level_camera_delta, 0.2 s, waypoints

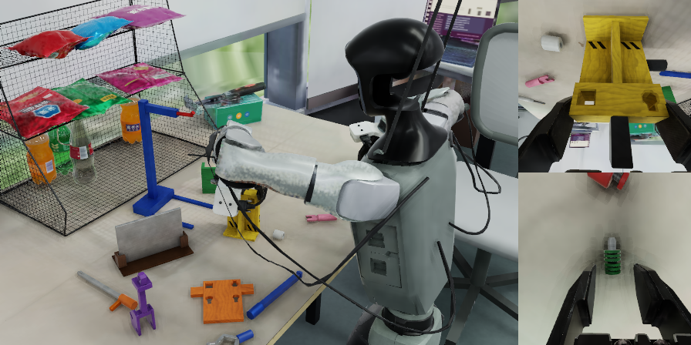R 272 693 1286, -40 91 7, -22 -17 96, 38. L -33 620 1011, 15 85 50, -96 0 30, 70. Camera 710, 0 49 87, 100 0 0

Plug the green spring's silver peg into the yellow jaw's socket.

R498501498499499500462 L500500500500500500459
